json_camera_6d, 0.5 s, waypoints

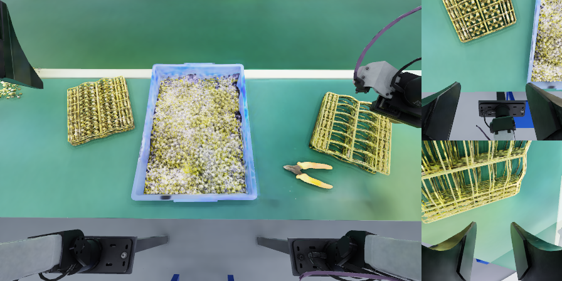R 453 -72 459, 14 7 99, 41 -91 0, 45. L -336 -101 314, 2 -7 100, 100 1 -2, 85. Camera 553, -1 -43 -90
{"right": {"position": [0.453, -0.072, 0.459], "rotation": [-0.903, -0.402, 0.154, 0.407, -0.913, 0.004], "gripper": 0.045}, "left": {"position": [-0.336, -0.101, 0.314], "rotation": [0.009, -0.998, -0.069, 1.000, 0.010, -0.019], "gripper": 0.085}}

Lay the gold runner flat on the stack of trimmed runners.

{"right": {"position": [0.453, -0.074, 0.455], "rotation": [-0.900, -0.408, 0.157, 0.412, -0.911, -0.005], "gripper": 0.045}, "left": {"position": [-0.336, -0.101, 0.315], "rotation": [0.010, -0.998, -0.067, 1.000, 0.011, -0.020], "gripper": 0.086}}
